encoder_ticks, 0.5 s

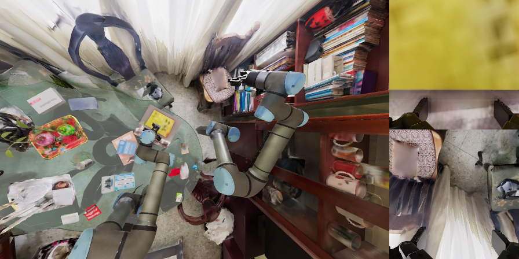R joints 44 -128 112 -96 -70 -41, 359 -521 411, 48 -7 -87, 14 99 0, 87. L joints 42 -75 119 -134 -90 -163, 383 78 30, 0 1 -100, -95 -30 0, 87. Camera 367 -52 996, -17 -16 -97, -59 -77 23
2553,593,3317,958,1249,1578,87,2525,1198,3405,518,1027,195,87

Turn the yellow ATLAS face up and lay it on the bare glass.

2553,593,3317,958,1249,1578,87,2514,1230,3359,530,1027,184,87
